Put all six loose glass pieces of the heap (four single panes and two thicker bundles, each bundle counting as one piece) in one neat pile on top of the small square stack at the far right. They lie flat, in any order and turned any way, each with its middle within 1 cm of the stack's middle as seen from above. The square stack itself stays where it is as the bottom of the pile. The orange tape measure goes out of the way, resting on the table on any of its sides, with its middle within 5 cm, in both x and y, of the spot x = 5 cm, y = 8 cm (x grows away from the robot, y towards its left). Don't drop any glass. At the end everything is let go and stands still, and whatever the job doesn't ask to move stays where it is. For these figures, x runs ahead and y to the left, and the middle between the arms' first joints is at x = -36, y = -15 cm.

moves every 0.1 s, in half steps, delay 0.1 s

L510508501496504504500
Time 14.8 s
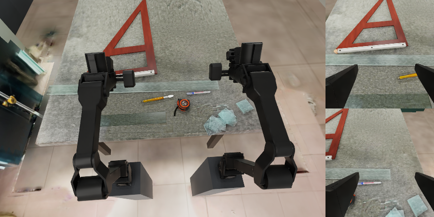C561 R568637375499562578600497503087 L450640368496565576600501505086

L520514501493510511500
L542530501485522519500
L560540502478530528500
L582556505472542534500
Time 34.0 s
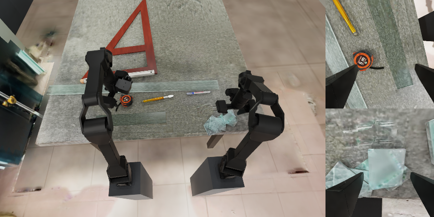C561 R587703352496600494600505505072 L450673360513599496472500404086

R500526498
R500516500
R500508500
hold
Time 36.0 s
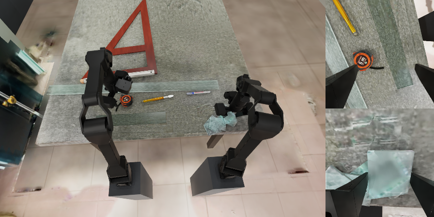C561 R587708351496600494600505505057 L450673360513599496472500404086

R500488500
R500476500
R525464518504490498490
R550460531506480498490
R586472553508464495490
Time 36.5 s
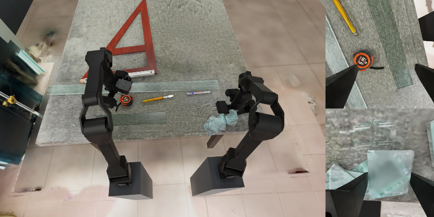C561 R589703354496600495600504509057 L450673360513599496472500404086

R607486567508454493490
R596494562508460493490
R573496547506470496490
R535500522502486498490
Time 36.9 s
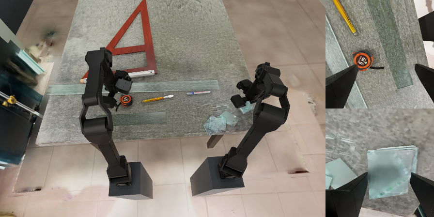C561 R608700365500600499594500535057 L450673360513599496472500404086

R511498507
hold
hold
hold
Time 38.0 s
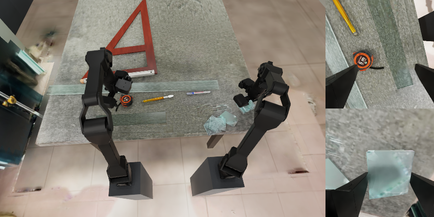C561 R611702367500600500592500539057 L450673360513599496472500404086

R500514498
R500508500
hold
hold
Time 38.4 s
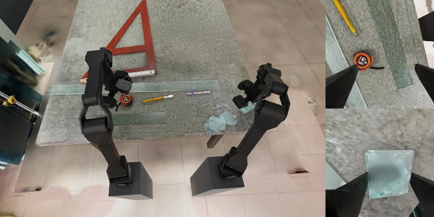C561 R611704367500600500592500539057 L450673360513599496472500404086

hold
hold
R500500500500500500525
R500500500500500500525
R500500500500500500517
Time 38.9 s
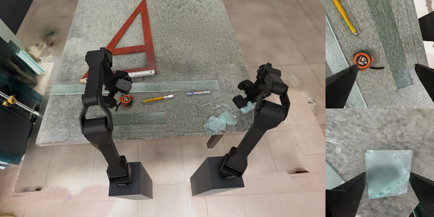C561 R611704367500600500592500539074 L450673360513599496472500404086

hold
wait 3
R500494498
R500486498
R496478498
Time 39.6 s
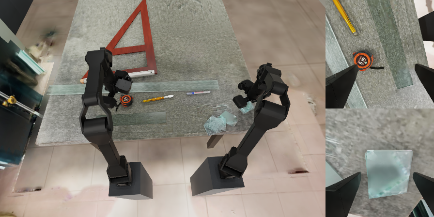C561 R611704367500600500592500539081 L450673360513599496472500404086

R496472498
R471480484500492500500
R446490471500484500500
R415502453498474500500
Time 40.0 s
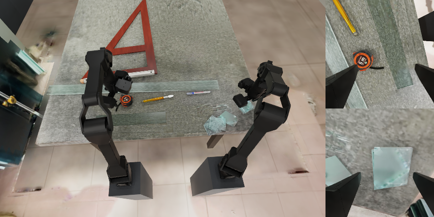C561 R607699365500600500591500542081 L450673360513599496472500404086

R396504445498468500500
R382508436500466500500
R377506434500464500500
R386508435500466500500
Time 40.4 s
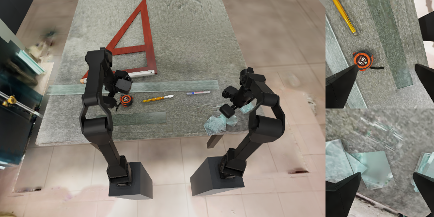C561 R586699354500600500579500561081 L450673360513599496472500404086

R394508441500470500500
R425506457500480500500
R448504471500486500500
R477502487500492500500
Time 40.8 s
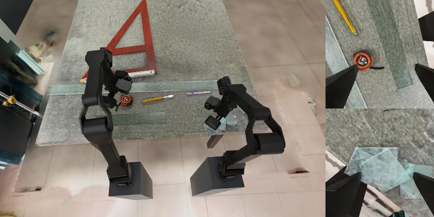C561 R568700344500600500567500574081 L450673360513599496472500404086

R492500495
hold
hold
hold
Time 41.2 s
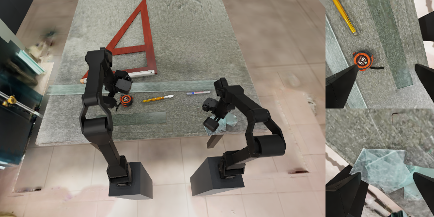C561 R566700343500600500565500576081 L450673360513599496472500404086

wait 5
R500508500
R500516500
R498524500
R498530498
R500528498
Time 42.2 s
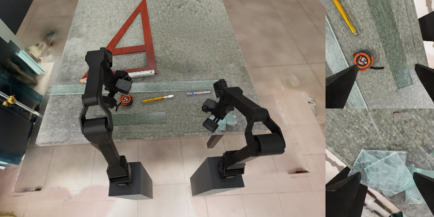C561 R566703343500600501565499576081 L450673360513599496472500404086

R500522498
R500514498
R500508498
R500504498
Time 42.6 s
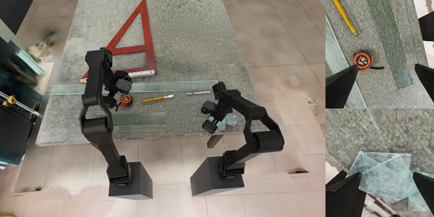C561 R566707343500600501565499576081 L450673360513599496472500404086

hold
hold
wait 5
R500500500498500500473
R498500500498500502473
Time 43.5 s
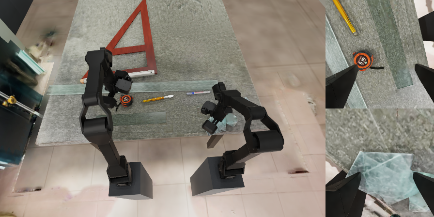C561 R566707342500600500565500576074 L450673360513599496472500404086

R498500500500500500487
R500500500500500500491
R500500500500500500491
R500500500500500500491
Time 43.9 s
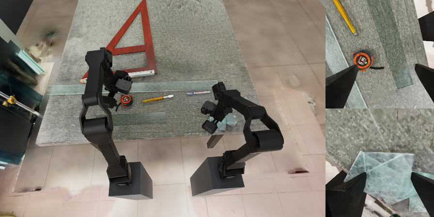C561 R566707342500600500565500576064 L450673360513599496472500404086

R504488500
R506476504
R533460520502510500490
R558452532502516500490
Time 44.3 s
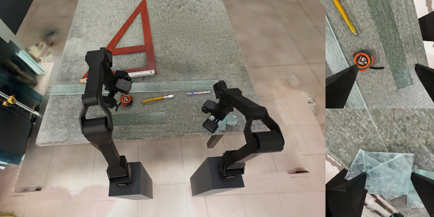C561 R568703344500600499567500574064 L450673360513599496472500404086

R587462550502524500490
R604478557500528500490
R616490565500532500490
R621494566500532500490
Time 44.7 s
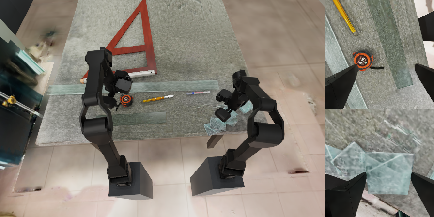C561 R585698353500600500578500562064 L450673360513599496472500404086

R610498561500530500490
R602496557502528500490
R573498541500520500490
R552498529500514500490
